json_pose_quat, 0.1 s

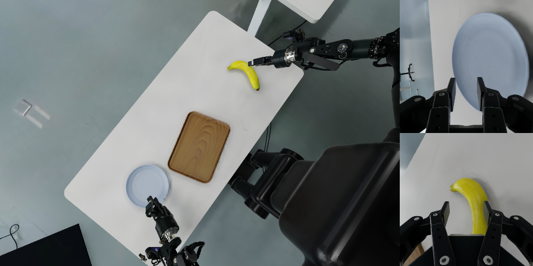R 447 -361 78, 63 24 -74, -40 -71 -58, 57. L 411 396 107, 78 -10 -62, -62 -1 -78, 29. Camera 375 137 909, 7 -10 -99, -78 -63 1
{"right": {"position": [0.447, -0.361, 0.078], "rotation": [0.231, -0.881, 0.302, -0.280], "gripper": 0.057}, "left": {"position": [0.411, 0.396, 0.107], "rotation": [0.273, -0.624, 0.647, -0.341], "gripper": 0.029}}

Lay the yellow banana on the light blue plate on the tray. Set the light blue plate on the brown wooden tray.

{"right": {"position": [0.443, -0.362, 0.075], "rotation": [0.186, -0.914, 0.250, -0.261]}, "left": {"position": [0.386, 0.400, 0.094], "rotation": [0.254, -0.634, 0.666, -0.300], "gripper": 0.028}}
